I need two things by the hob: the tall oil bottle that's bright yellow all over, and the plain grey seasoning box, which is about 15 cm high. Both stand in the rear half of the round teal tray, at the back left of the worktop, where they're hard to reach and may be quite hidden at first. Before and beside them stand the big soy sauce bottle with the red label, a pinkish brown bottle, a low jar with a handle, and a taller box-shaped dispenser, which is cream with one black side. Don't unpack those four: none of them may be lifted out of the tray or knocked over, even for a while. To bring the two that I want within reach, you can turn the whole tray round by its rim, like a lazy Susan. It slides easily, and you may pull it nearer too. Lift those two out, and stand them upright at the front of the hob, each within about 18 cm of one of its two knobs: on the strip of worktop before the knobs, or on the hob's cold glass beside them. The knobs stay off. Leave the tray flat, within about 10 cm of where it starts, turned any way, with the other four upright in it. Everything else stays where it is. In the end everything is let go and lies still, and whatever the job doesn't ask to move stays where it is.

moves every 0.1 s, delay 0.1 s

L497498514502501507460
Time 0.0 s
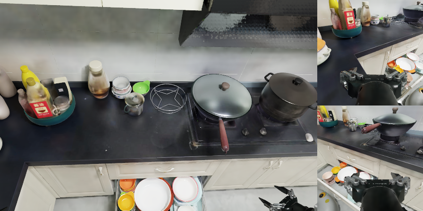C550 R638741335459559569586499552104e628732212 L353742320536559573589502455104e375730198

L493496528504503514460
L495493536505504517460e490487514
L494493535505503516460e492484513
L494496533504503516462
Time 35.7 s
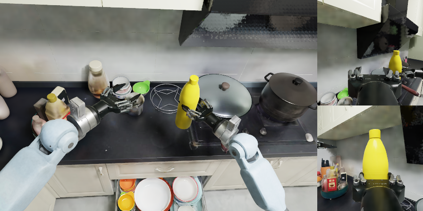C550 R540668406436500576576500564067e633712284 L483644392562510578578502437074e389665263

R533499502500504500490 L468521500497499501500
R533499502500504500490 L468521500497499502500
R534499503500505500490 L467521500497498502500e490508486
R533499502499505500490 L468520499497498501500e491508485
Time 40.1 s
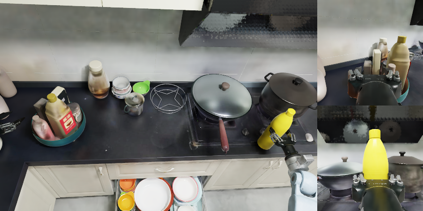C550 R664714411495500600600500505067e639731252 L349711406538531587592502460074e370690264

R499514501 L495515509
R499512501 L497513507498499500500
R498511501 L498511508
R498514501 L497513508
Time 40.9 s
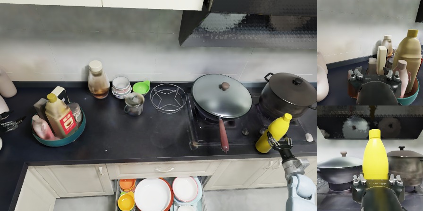C550 R665723410495501600600500505067e639731251 L346717412536531588592502462074e371693273

R496507501 L500509504
R497507501 L500508504
R497506501 L500508503
R497505501 L501506502
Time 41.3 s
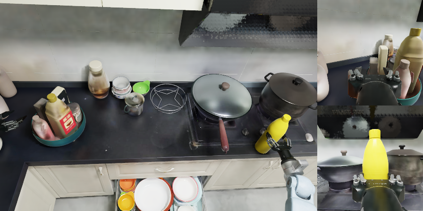C550 R665725411495501600600500505067e639731251 L345718414535532588593502462074e371694275

R497503501 L501505501
R497502501 L502504501
R497502501 L502505500
R498502501 L502505500
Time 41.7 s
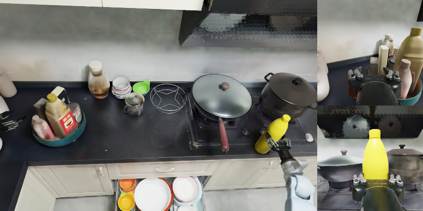C550 R664725411495501600600500505067e639731251 L345719414535532588593502462074e371694275

R498501500 L502505500
L502505500
L502505500
L502505500
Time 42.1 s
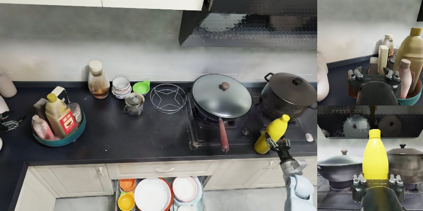C550 R664726411495501600600500505067e639731251 L345719414535532588593502462074e371694275

L501504500
L501505500
L501505500
L501505500
R500500500500500500538 L506508510497500500493
R500500500500500500538 L511511519497499501493
R500501500500500500533 L516513525496499501495
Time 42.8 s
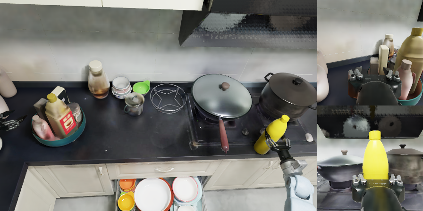C550 R664724411495500600600500505079e639731250 L346719416535532588593502463071e372694277

R500508501498500500515 L515514524496499500500
R501509488 L514516524496500500500
R502509476 L512516524497499500500
R505508468 L512518523
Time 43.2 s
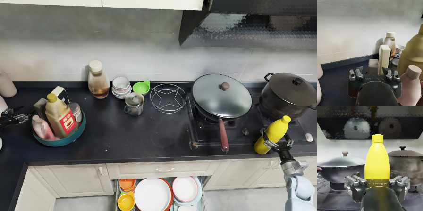C550 R664724408495499600600500505104e639732248 L352722426534535587593501463068e376694285

R501507469 L512519523
R499507482 L507516514
R499507485 L505516511
R499507483 L504514512
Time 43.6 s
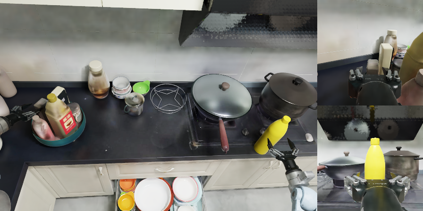C550 R665724398495499600600500505104e637737239 L355726433534536587593501464068e379696292

R503508480 L508516514
R500508490 L505512508
R499508492 L503511506
R499509491 L503510507
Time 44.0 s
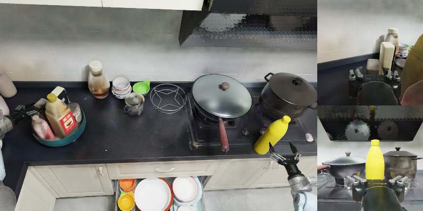C550 R665723392495499600600500505104e636739234 L357730437533536587593501464068e380698296

R502509490 L504511507
R500509493 L504510506
R500509494 L503509504
R500509495 L504509504
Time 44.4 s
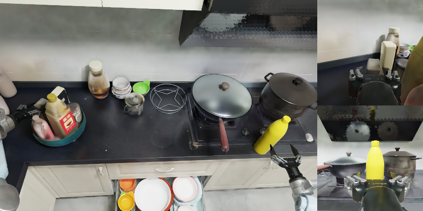C550 R665723388495499600600500505104e635740232 L358731439533536587593501464068e381700298

R500509495 L503508504
R500509495 L503508504
R500510495 L503508504
R500510497 L502508502
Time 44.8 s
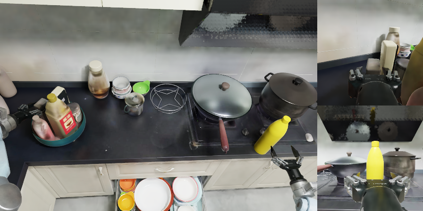C550 R666723386495499600600500505104e635741230 L358732440533536587593501464068e382701299

R500509499 L502507501
R500509500 L502505500
R500509500 L502505500
R500510500 L502505500
R500510500 L502505500
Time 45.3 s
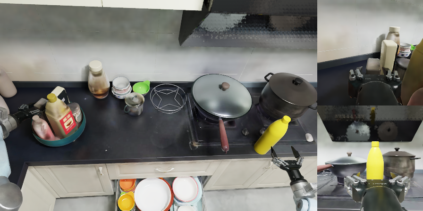C550 R666723386495499600600500505104e635741230 L359733441533536587593501464068e382701299

R500507500 L502505500
R500507501 L501504500
R500507501 L500504500
R500507500 L500504500
R500506500 L501504500
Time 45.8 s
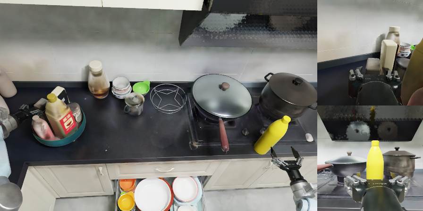C550 R666724386495500600600500505104e635741230 L359733441533536587593501464068e382701299

R500506501 L502504500
R500507501 L502504500
R500507500 L502504500
R500506500 L502504500
R500506501 L501503500
R500506501 L500502500
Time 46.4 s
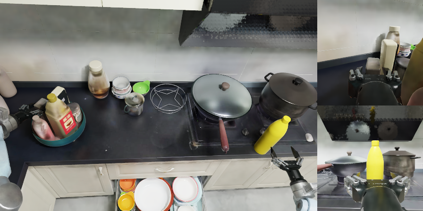C550 R666724386495500600600500505104e635741230 L359733441533536587593501464068e382701299

R500506500 L500502500
R500506500 L500503500
R500506501 L501503500
R500506501 L501503500
R500506500 L501503500499500500460
R500506500 L501503500499500500460
R500506501 L501503500499500500460
R500506501 L500503500499500500460
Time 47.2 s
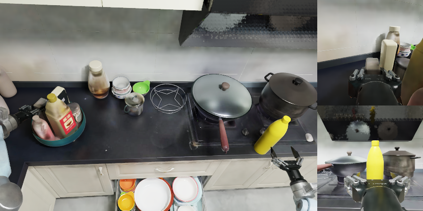C550 R666724386495500600600500505104e635741230 L359733441533536587593501464041e382701300

R500506500 L501503500499500500460
R500506500 L501503500499500500460
R491503500 L500488499
R482499499499498500500 L500473498
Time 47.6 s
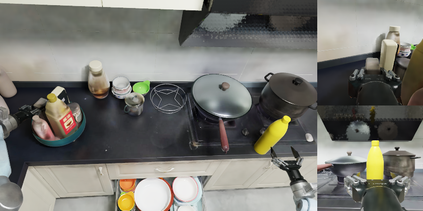C550 R665724386495500600600500505104e635741229 L359733441533537587593500464041e382701300

R476495498499497500500 L499461498
R478495497499497501500 L498456498
R477495497499497501500 L497458498
R478495498499497500500 L497459498
